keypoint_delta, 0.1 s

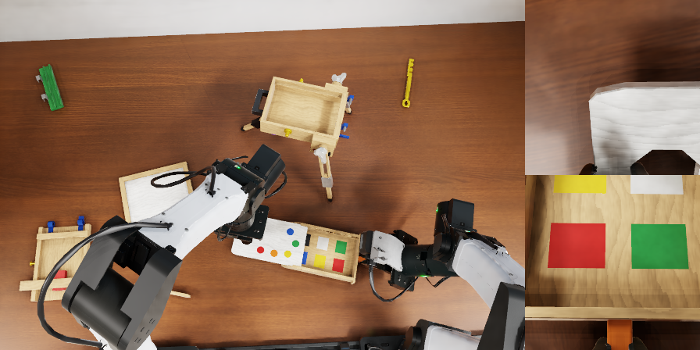R 211 877 162, -64 75 14, 21 0 98, 9. L -47 864 220, -5 100 -3, 98 4 -21, 14. Camera 896, 0 93 37, 100 0 0

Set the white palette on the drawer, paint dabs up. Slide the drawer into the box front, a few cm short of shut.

R500500500501500509498500492 L499499501512502498485500503
